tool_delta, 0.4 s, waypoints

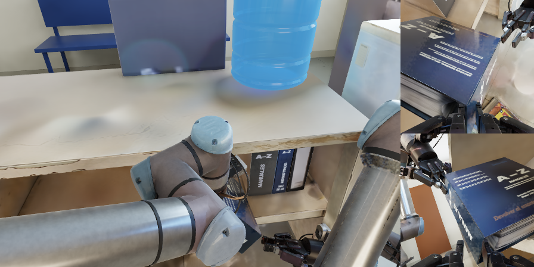R 178 735 506, -98 -20 7, -1 38 92, 28. L 7 576 490, -3 97 24, 52 22 -83, 16. Camera 774, -1 55 83, 100 3 0

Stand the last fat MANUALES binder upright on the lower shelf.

R534475374500500500499 L597531480523452513484
